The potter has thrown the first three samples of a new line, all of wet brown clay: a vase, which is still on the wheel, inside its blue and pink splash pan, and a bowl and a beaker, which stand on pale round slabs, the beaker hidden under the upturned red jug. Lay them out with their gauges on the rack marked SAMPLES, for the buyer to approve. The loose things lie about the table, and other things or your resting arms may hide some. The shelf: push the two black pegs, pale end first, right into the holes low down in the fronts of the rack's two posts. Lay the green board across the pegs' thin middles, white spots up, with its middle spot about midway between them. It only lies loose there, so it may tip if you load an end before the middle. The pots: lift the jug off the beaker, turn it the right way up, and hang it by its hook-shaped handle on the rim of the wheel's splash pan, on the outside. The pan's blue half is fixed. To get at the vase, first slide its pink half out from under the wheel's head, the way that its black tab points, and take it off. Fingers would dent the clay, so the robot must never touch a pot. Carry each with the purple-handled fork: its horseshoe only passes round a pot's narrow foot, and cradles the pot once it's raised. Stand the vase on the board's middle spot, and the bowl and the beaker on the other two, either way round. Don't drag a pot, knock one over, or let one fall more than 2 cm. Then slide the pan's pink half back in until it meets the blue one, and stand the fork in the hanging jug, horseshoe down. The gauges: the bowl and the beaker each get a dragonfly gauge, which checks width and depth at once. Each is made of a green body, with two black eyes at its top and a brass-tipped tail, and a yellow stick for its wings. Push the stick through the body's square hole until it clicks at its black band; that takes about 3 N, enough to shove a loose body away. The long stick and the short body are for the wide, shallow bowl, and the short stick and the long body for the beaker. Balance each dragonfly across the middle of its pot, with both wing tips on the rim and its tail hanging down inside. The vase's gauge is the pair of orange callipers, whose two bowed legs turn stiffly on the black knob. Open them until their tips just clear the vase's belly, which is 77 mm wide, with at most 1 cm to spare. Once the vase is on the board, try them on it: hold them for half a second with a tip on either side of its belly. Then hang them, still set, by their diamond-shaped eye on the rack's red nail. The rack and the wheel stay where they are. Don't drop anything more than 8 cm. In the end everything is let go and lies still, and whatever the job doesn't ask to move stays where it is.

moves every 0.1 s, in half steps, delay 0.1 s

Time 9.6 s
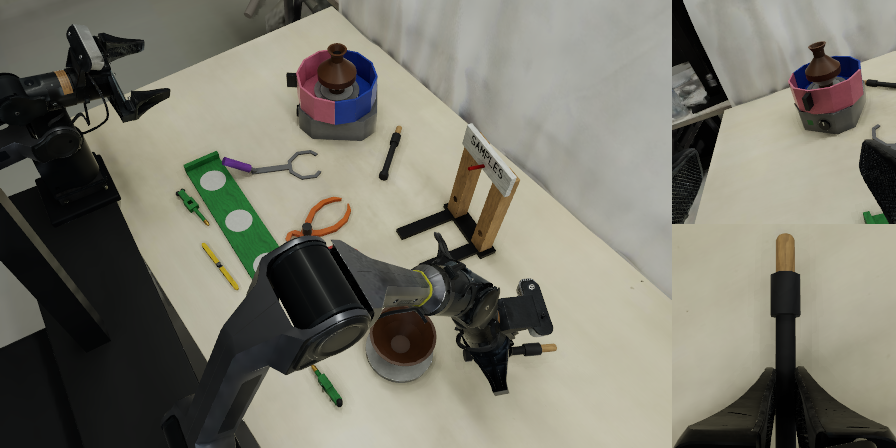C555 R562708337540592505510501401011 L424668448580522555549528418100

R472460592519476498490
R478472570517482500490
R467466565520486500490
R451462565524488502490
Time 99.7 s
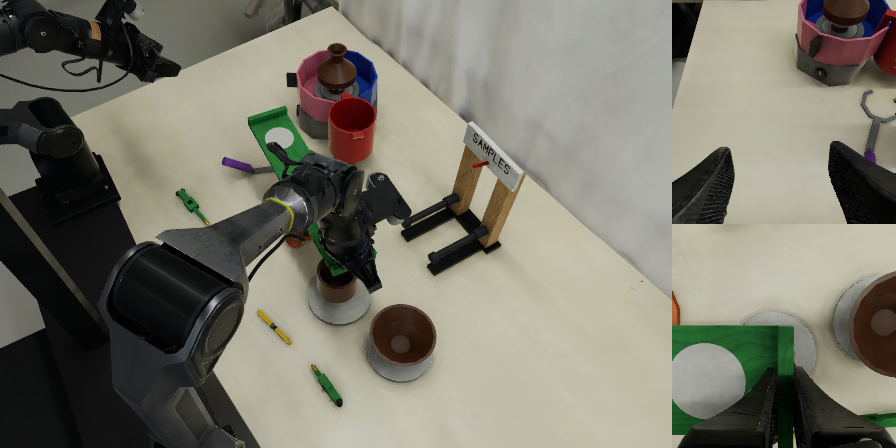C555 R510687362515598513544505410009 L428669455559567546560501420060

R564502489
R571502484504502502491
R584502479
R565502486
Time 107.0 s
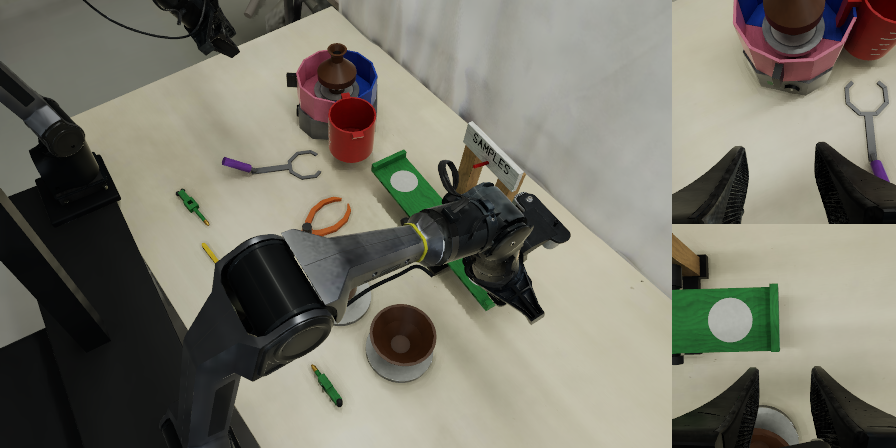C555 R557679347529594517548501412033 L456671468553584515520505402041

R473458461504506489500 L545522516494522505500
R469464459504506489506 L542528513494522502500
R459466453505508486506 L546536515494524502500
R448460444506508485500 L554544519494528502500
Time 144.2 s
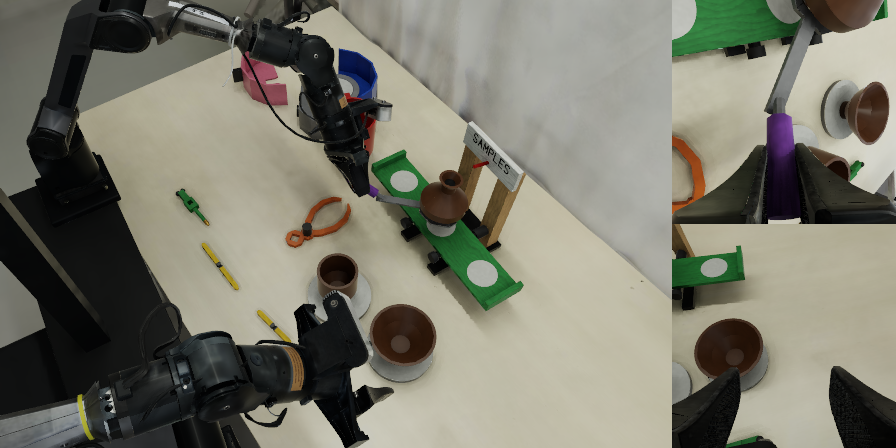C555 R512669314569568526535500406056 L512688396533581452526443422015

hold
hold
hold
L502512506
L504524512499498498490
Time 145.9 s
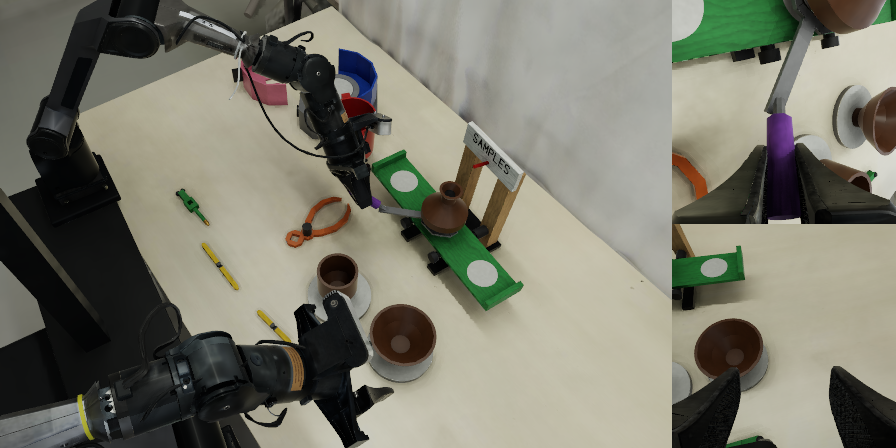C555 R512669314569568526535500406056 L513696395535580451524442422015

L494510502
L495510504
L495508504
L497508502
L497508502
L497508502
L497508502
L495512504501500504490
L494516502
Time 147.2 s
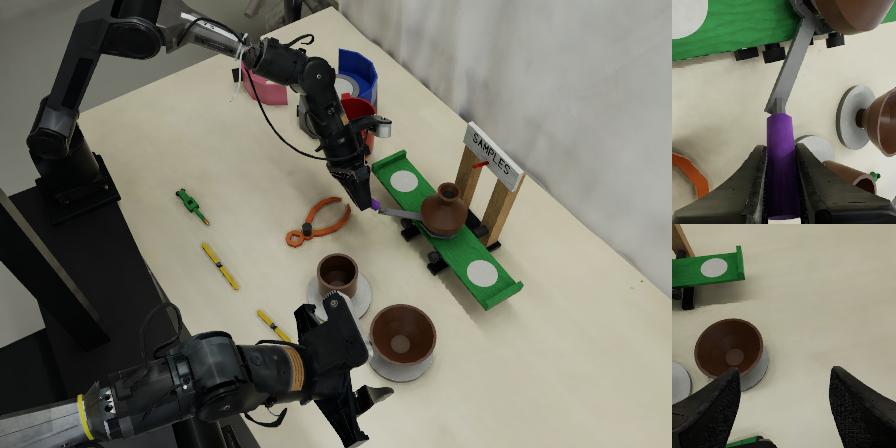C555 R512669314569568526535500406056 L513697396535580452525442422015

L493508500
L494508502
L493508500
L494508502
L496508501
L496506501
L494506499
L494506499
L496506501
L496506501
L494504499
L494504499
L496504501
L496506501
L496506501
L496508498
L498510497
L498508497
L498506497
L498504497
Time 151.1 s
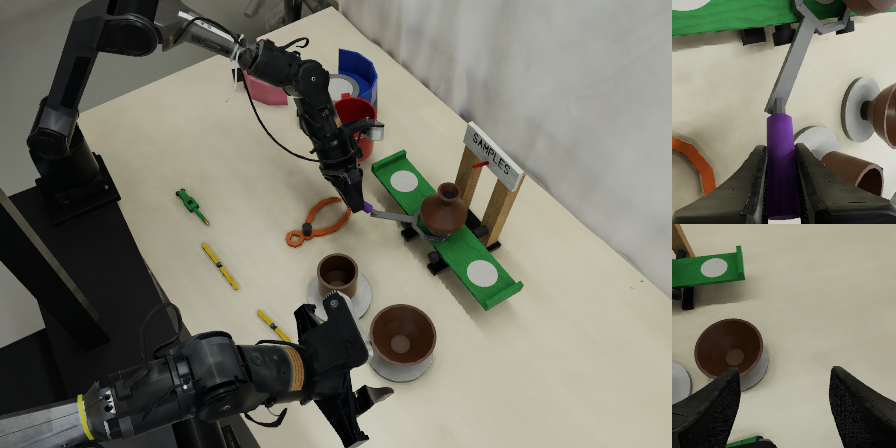C555 R512669314569568526535500406056 L510699396534580450526441423015

L473490518
L473490518
L463486518
L452482519
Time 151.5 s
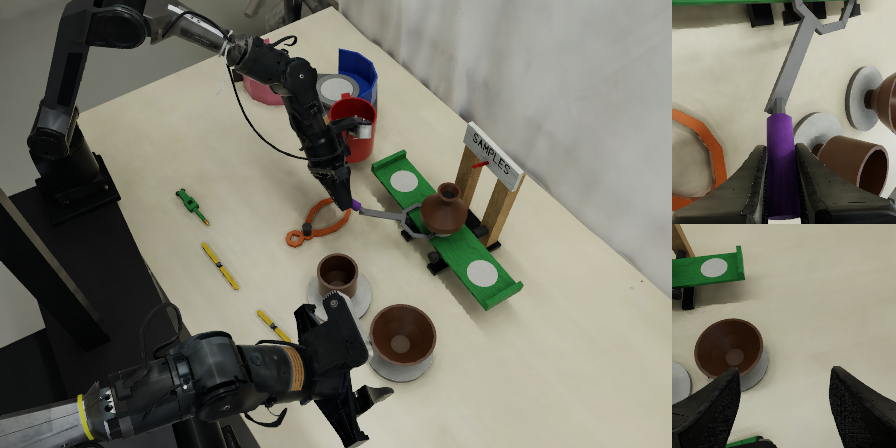C555 R512669314569568526535500406056 L504699397534580450526441423015

L439472522
L429466522500498497490
L449470519
L446480518500506497490
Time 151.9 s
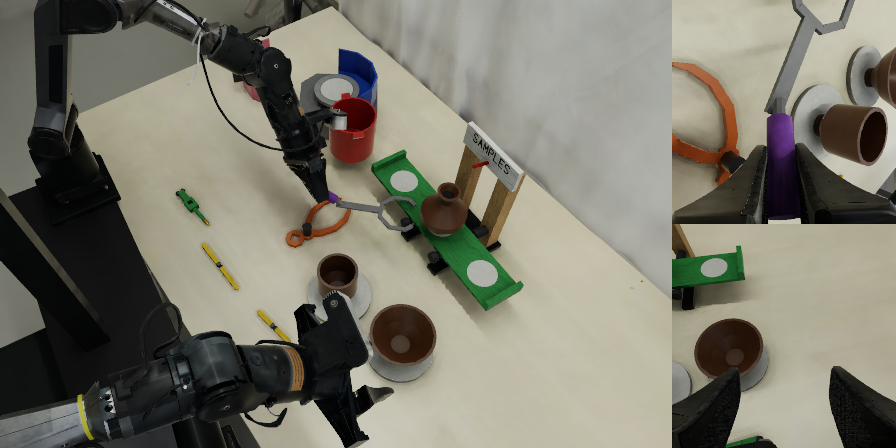C555 R512669314569568526535500406056 L494696399534580450526441423015

L433486518499512498490
L420490518499516498490
L414500510499520498490
L414512502498522494490
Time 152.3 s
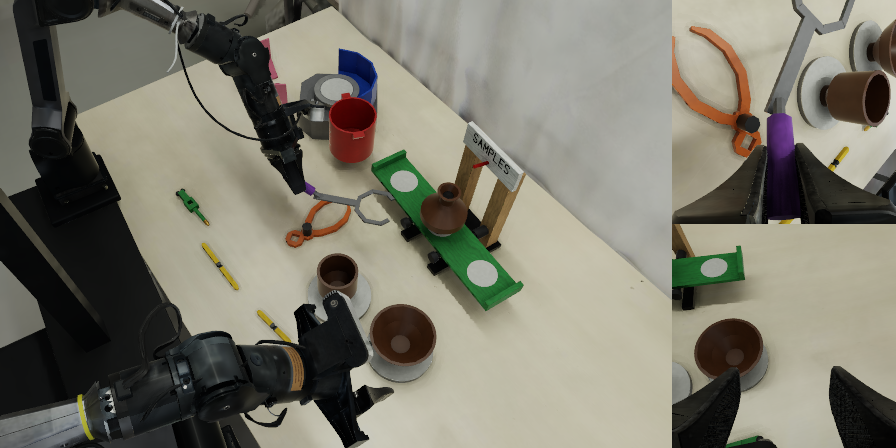C555 R512669314569568526535500406056 L484694402532580449522441422015

L412520499500524493490
L437514500500518493490
L436508498498520491490
L428506497500522490490
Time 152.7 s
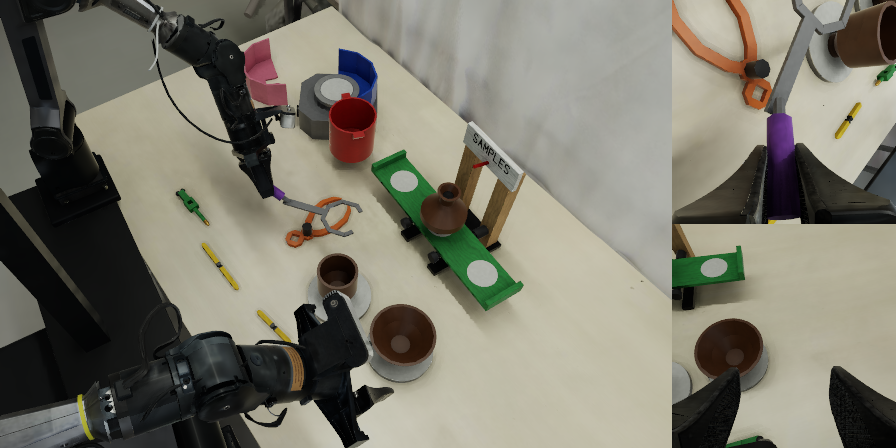C555 R512669314569568526535500406056 L472697402527579445511441420015

L412508494499526488490
L434506492498520491490
L453524481500520500490
L464540472500518507490
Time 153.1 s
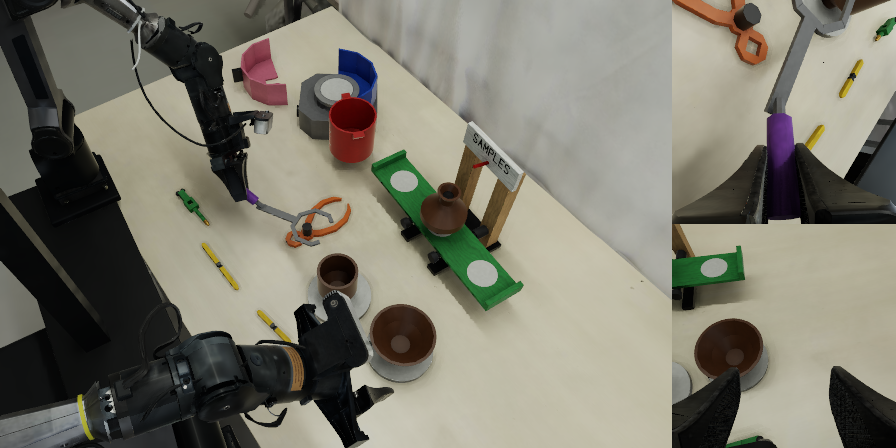C555 R512669314569568526535500406056 L460699401524578443498441419015

L466550468501518512490
L471544475501512512490
L490534477502508509490
L506526478501506504490
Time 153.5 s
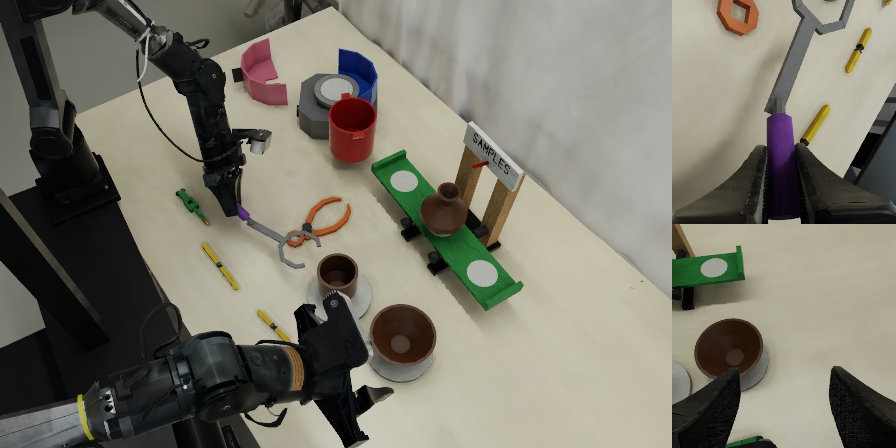C555 R512669314569568526535500406056 L457705397515580442494442419015

L514520479
L518514484
L516510488
L514508489500502500490
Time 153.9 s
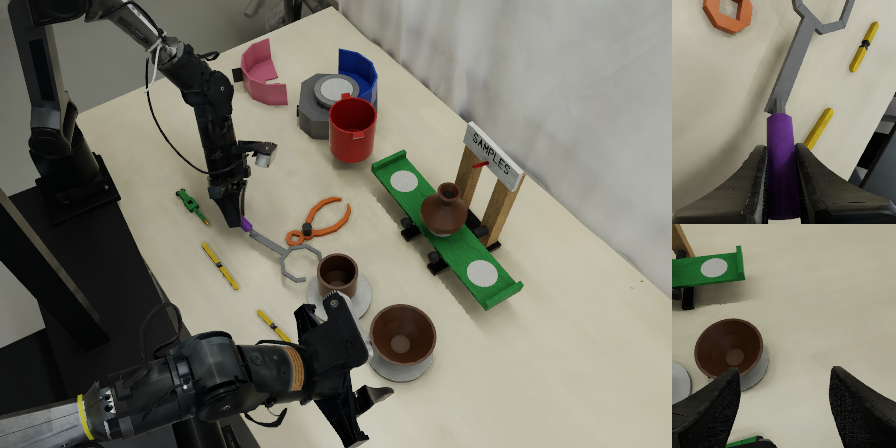C555 R512669314569568526535500406056 L458708394513580442493442419015

L514508489
L514508489
L513510490
L511508492
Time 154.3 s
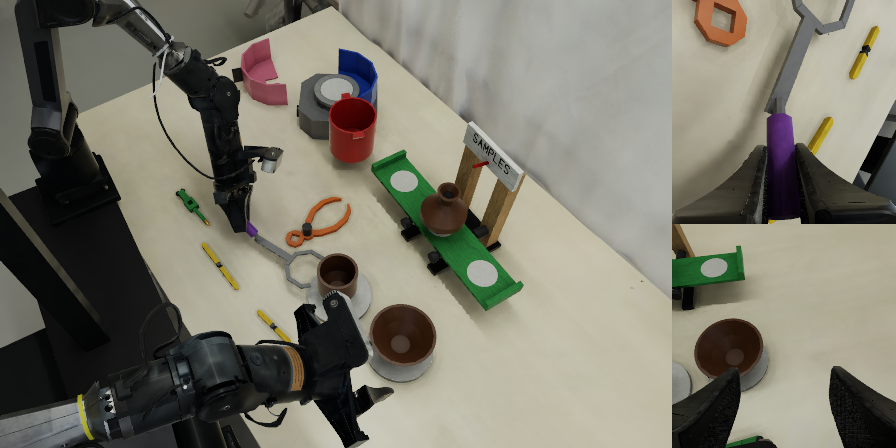C555 R512669314569568526535500406056 L460709392512580442492442419015

L506506495
L503502498
hold
hold
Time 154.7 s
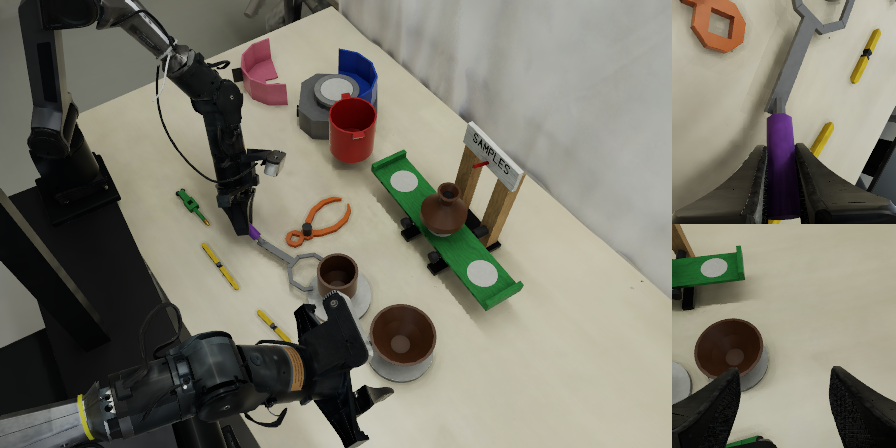C555 R512669314569568526535500406056 L461710391512580442492442419015

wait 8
L508506494
L516510488
L522510483
L526508481502500499490
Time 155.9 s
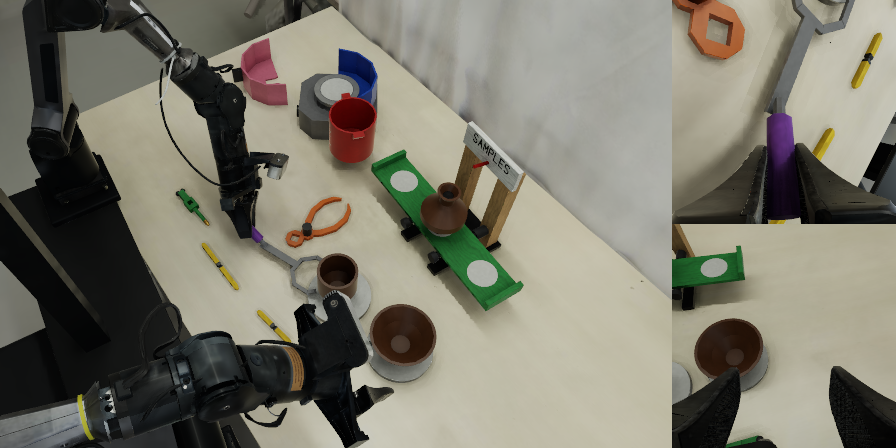C555 R512669314569568526535500406056 L463711390512580441493442419015

L527504479
L528502481
L528500481
L525500483
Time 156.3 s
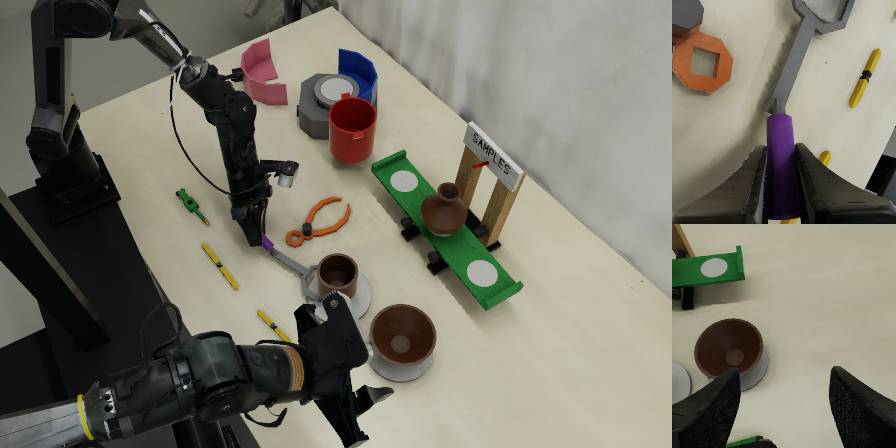C555 R512669314569568526535500406056 L468712386512580442493442419015

L519500488
L514500492
L511500492
L511498492
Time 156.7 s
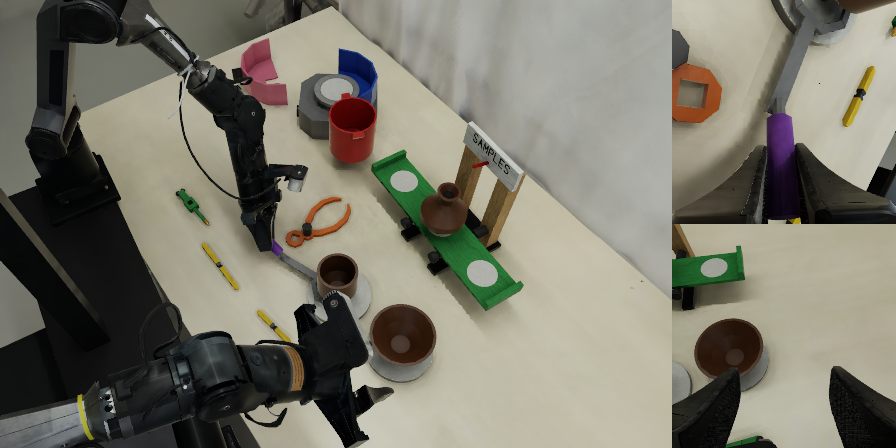C555 R512669314569568526535500406056 L472712384513580442494442419015

L506500495
L503494498
L503490498
L500490497
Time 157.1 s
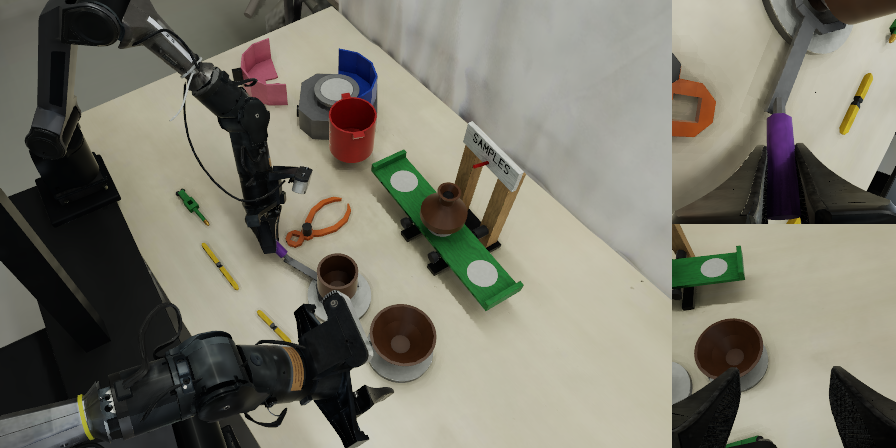C555 R512669314569568526535500406056 L473712383513580442493442419015

L499492498
L496494498
L497494500
L497494500
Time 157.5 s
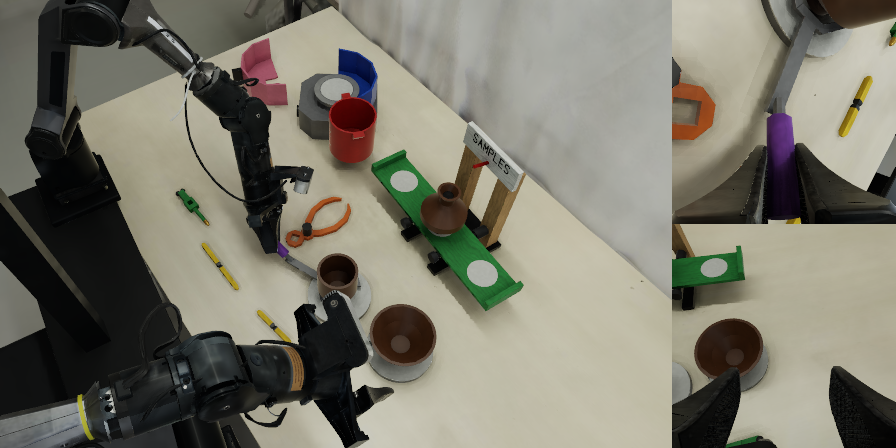C555 R512669314569568526535500406056 L474711383513581442494443418015

L497494500
L494494499
L494494499
L496494498
L496494498
L497494500
L496494498
L496494498
L497494500
L497494500
L496494498
L497494500
L497494500
L497494500
L497494500
L497494500
L497494500
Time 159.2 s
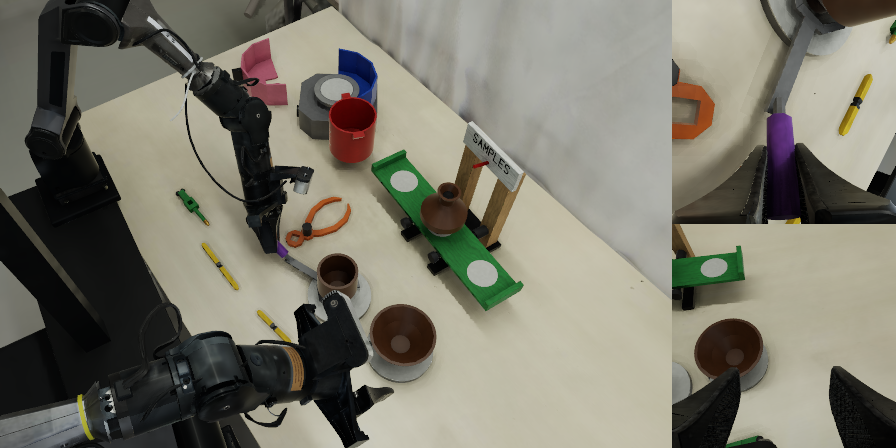C555 R512669314569568526535500406056 L474711383512581442493443418015

L500496500
L500496500
L500496500
L500494500
L500490500
L500490500
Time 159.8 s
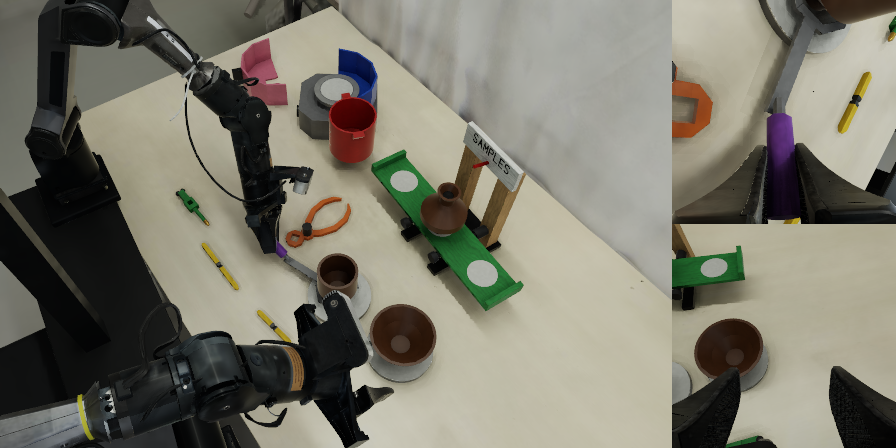C555 R512669314569568526535500406056 L473711383512581442493443418015

L500492500
L500496500
L501496502
hold
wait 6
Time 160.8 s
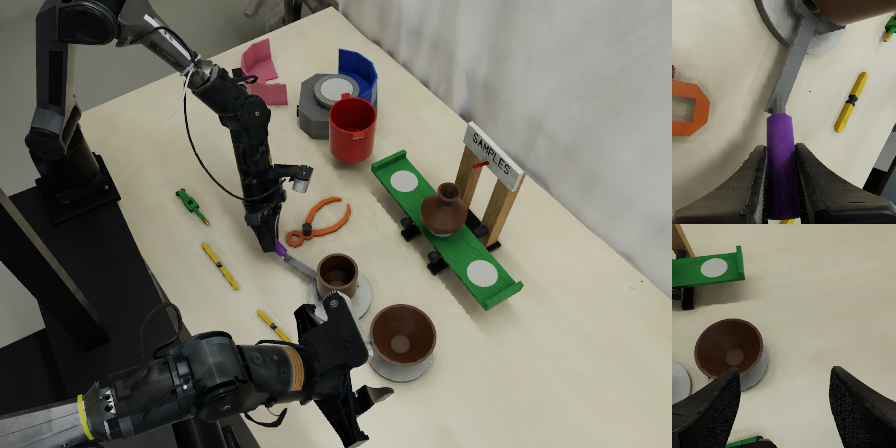C555 R512669314569568526535500406056 L473710382512581442493443418015

hold
L498492501498502501490
L498484501
L498480501
L502480503
L502472503
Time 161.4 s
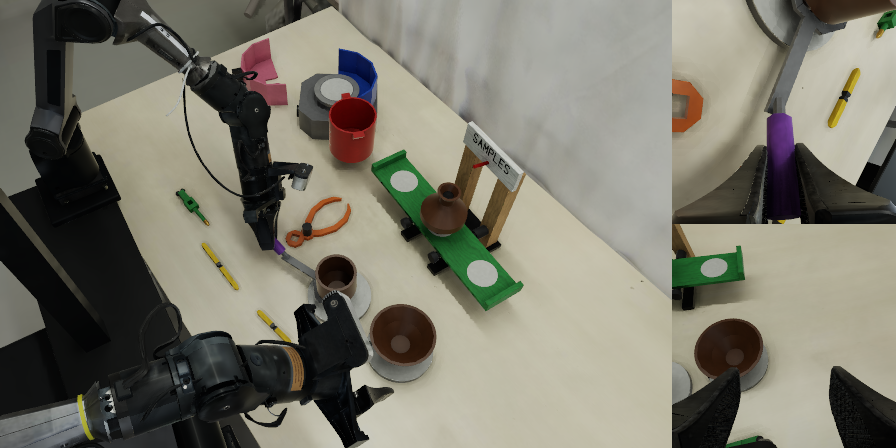C555 R512669314569568526535500406056 L473708382511580442492442419015

L502460503
L505444504500496500490
L509434506500492500490
L528434514500478497490
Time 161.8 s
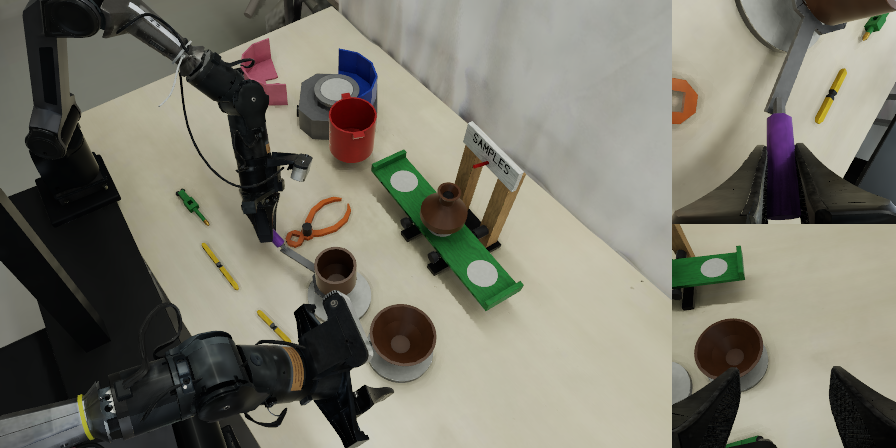C555 R512669314569568526535500406056 L473702383511581442493442419015

L543436523500468497490
L551444527500460497490
L555450529500458497490
L554456532500456497490
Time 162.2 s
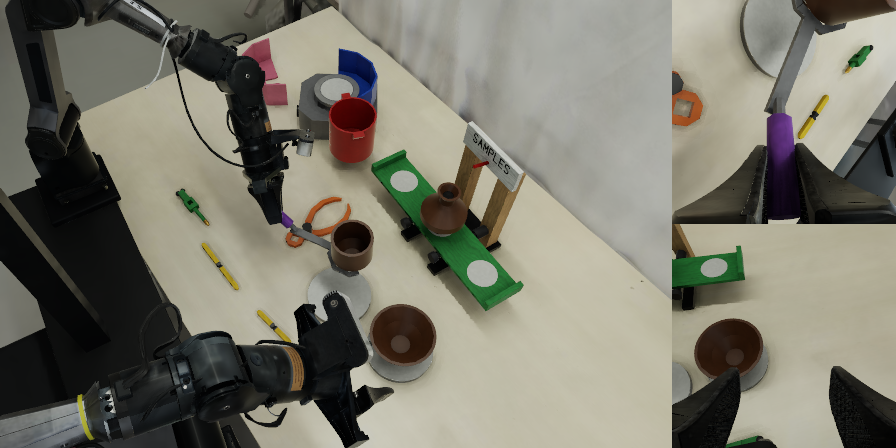C555 R512669314569568526535500406056 L478692385519581444505442419015

L555458533502456496490
L557462535501456494490
L557464535501456494490
L555470536501456494490
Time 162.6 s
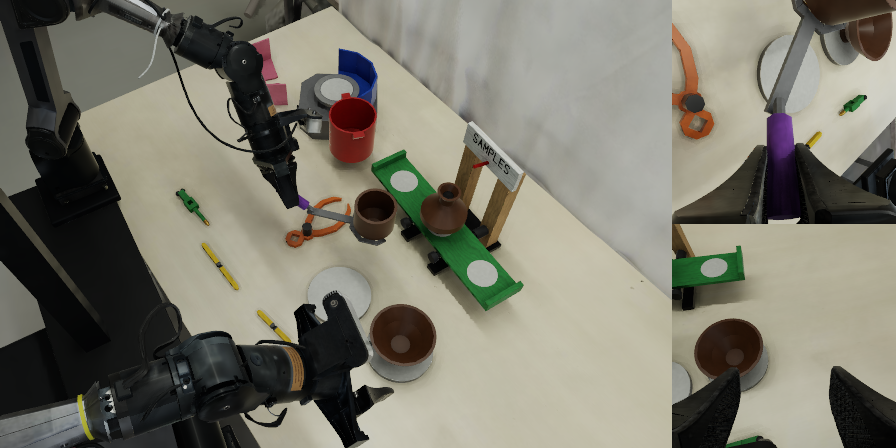C555 R512669314569568526535500406056 L484686390530581450524443421015

L555472536501456494490
L555484536501456494490
L555494533501456494490
L555498536501456494490
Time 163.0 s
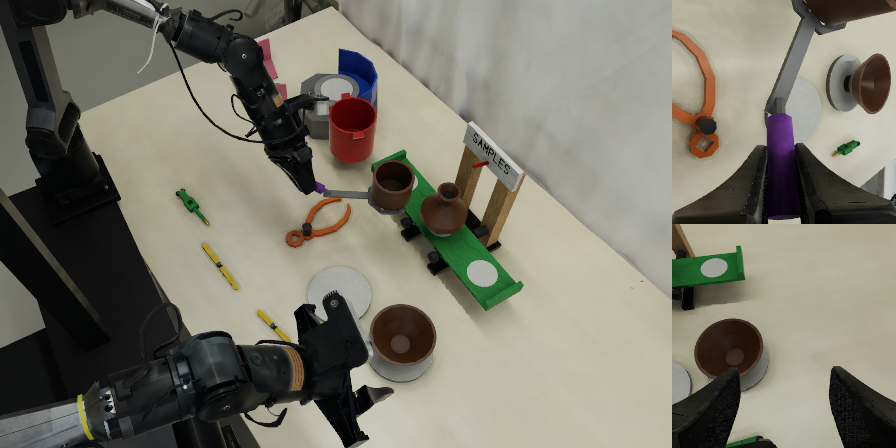C555 R512669314569568526535500406056 L491684395540582459542444429015

L555500536501458494490
L542502526502470496490
L538506524501474494490
L534508522501476494490
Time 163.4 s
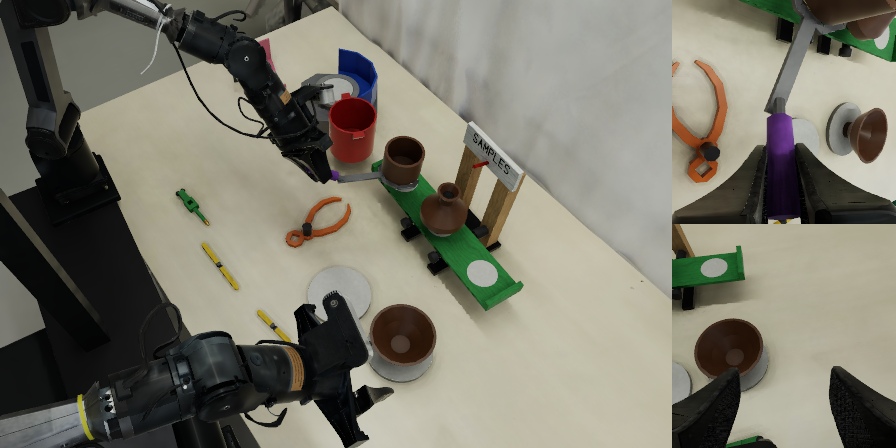C555 R512669314569568526535500406056 L497684400547582468555444439015

L534508522502476493490
L530508517502480493490
L526510511502488493490
L521514504502494493490
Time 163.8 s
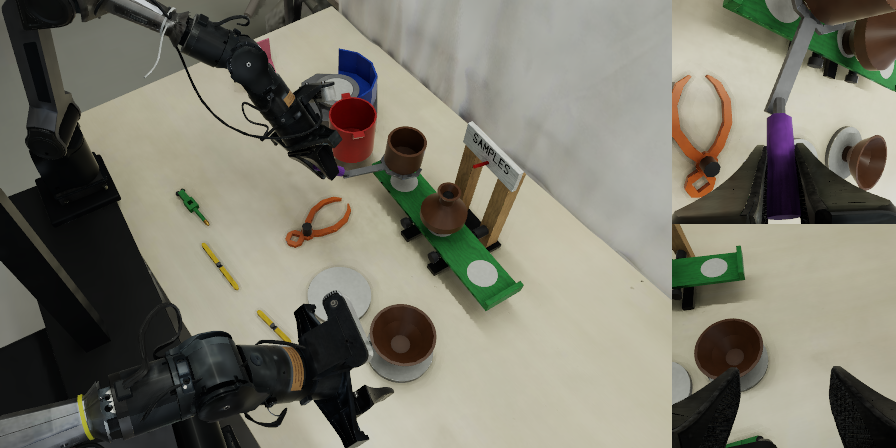C555 R512669314569568526535500406056 L499686403551582473562444445015

L517516502502496493490
L514518502501498494490
L511518502
L508516501
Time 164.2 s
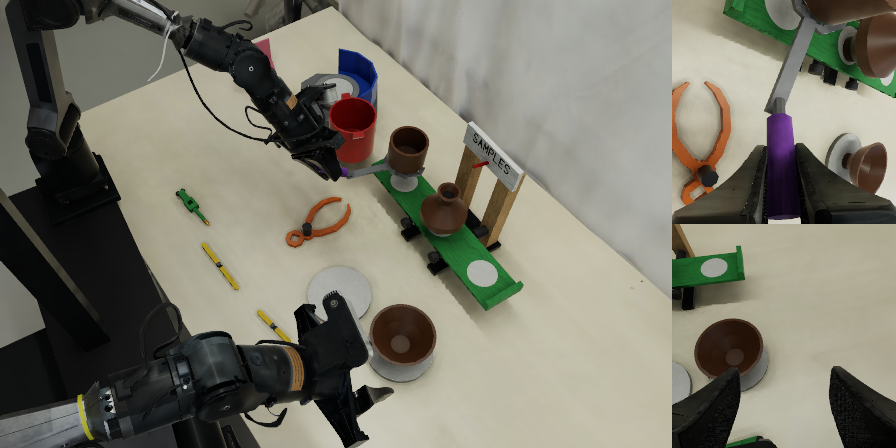C555 R512669314569568526535500406056 L501687403552581474562443446015

L510512503
L511508504
L511508504
L511506504
L509506506
L509506506502496496490
L511506504502496496490
L511506504
L508506504
L508506504
L508506504
L510506503
L510506503
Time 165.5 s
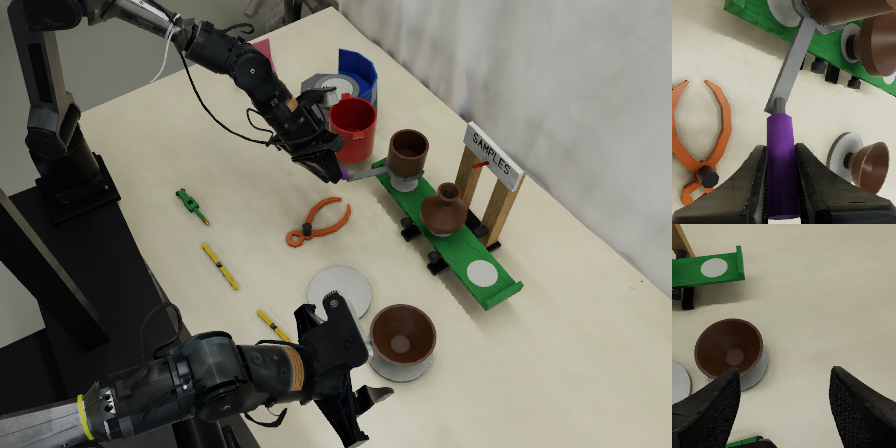C555 R512669314569568526535500406056 L501688403552581474561443446015

L507506502
L506506501
L506506501
L506506501
L506506501
L506506501
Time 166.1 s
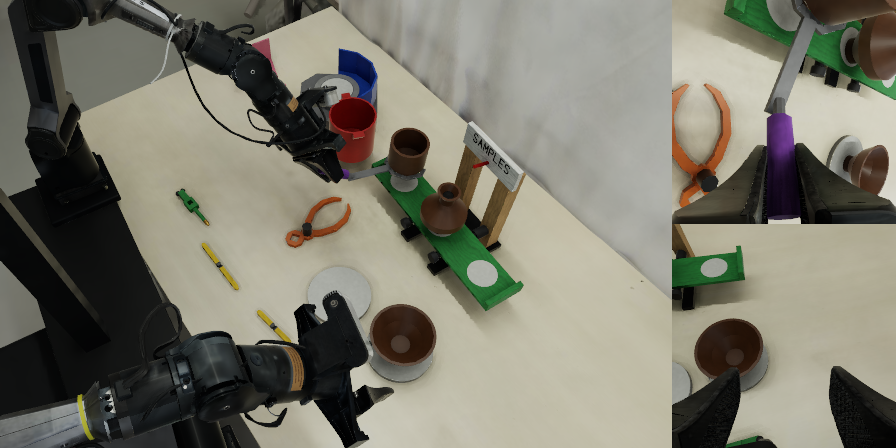C555 R512669314569568526535500406056 L501688404553581474562443446015

L503504500
hold
hold
hold
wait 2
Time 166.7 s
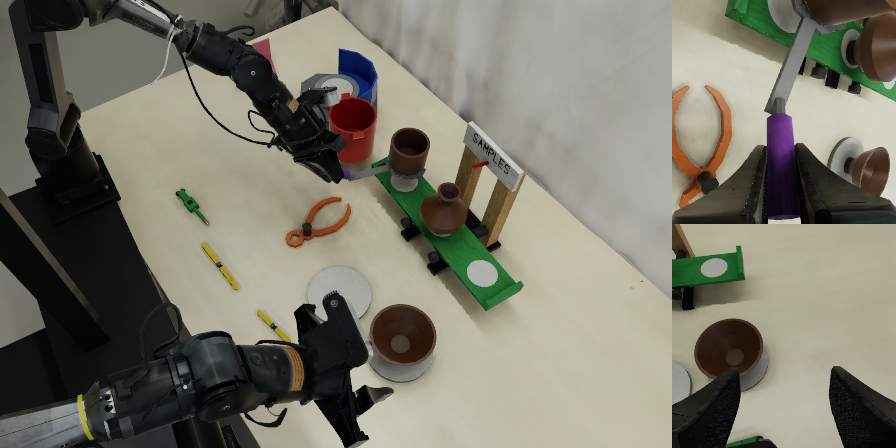C555 R512669314569568526535500406056 L501689404553581475562443446015

hold
hold
hold
hold
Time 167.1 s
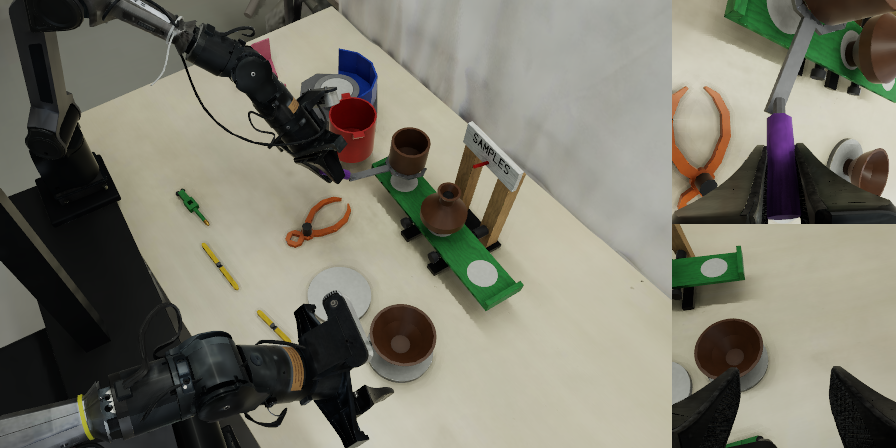C555 R512669314569568526535500406056 L502689404554581475562442446015

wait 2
L501512494
L501526492500502500490
L500530493
L501528494
L500520497
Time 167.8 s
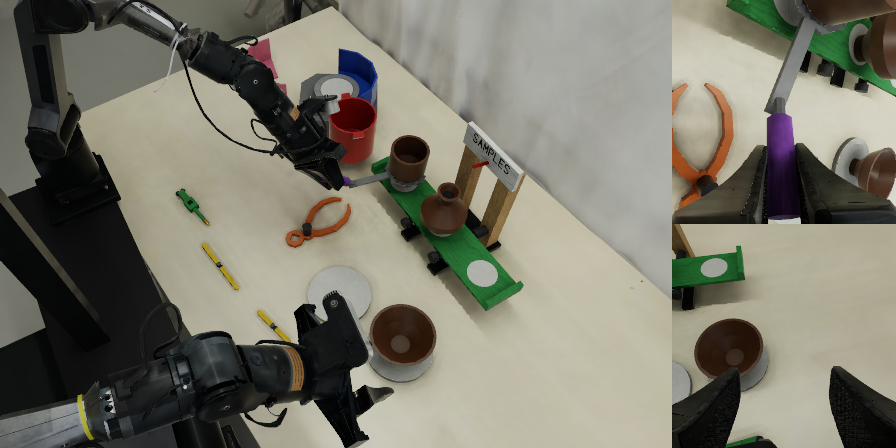C555 R512669314569568526535500406056 L502693403553581474561443446015

L502514499
L501514502
L501516502
L498514501
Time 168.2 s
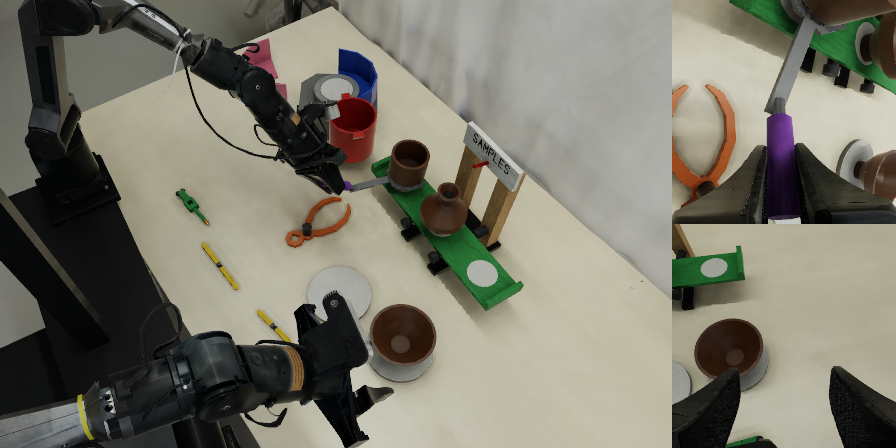C555 R512669314569568526535500406056 L502695403554580475561442446015

L496518501
L496520501
L497518502
L496514501
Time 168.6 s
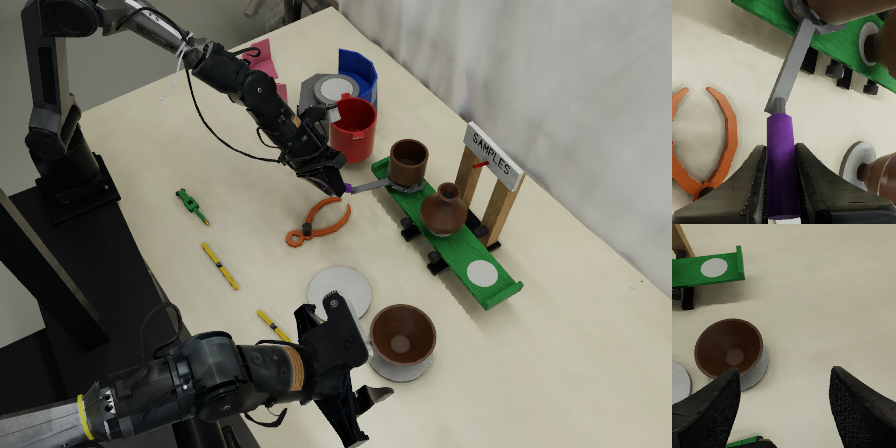C555 R512669314569568526535500406056 L502697403555580475560442445015

L494510502
L494508502
L494508502
L494508502
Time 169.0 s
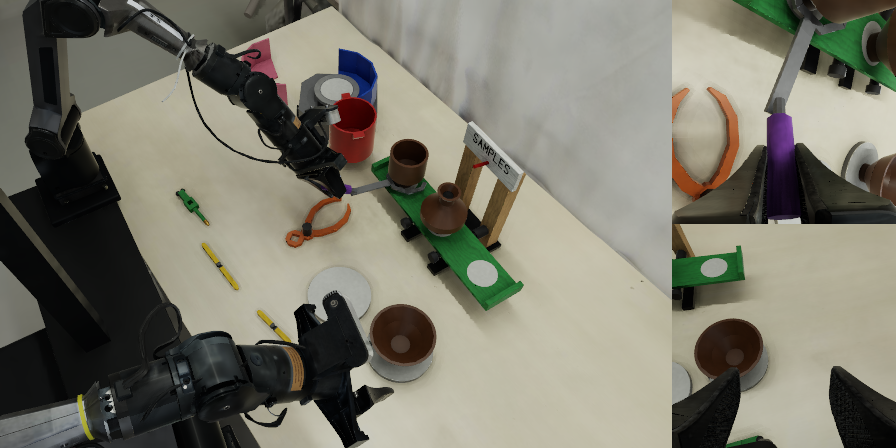C555 R512669314569568526535500406056 L502698403555580475560442445015

L494508502
L494508502
L496508501
L496508501
L496506501
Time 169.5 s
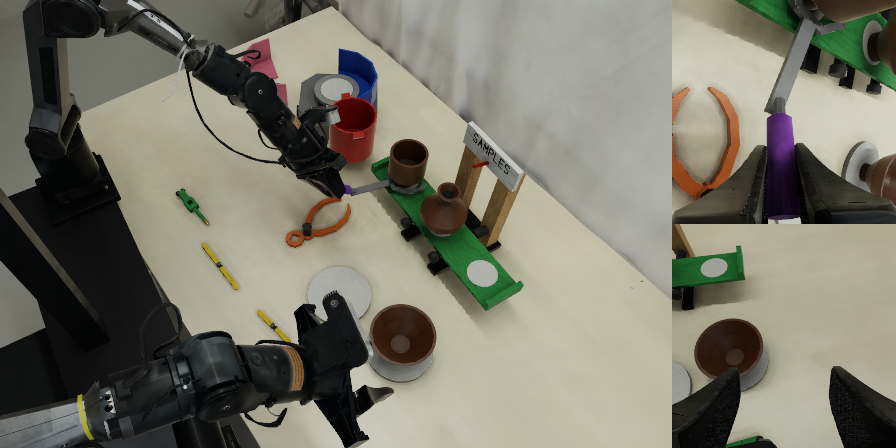C555 R512669314569568526535500406056 L502698403555580475560442445015

L496504501
L496504501
L497504502
L496504501
L496504501
L496504501
L496504501
L496504501
L497504502
L496504501
L497502500
L497502500
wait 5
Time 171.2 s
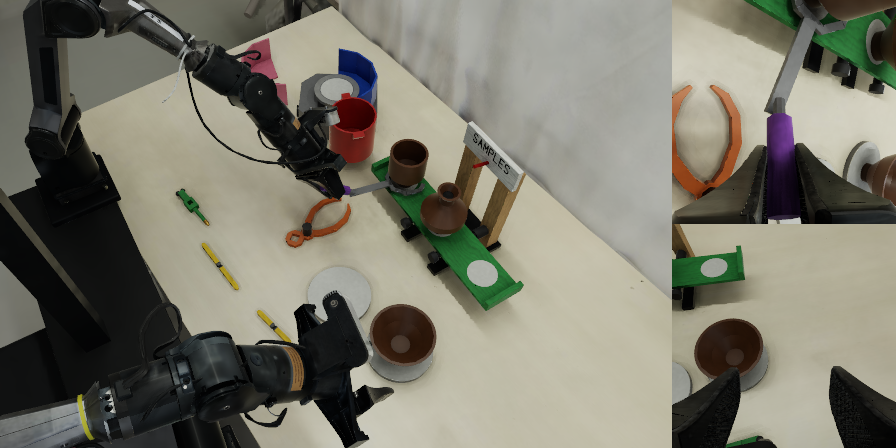C555 R512669314569568526535500406056 L502698403554580475561442446015

hold
hold
hold
hold
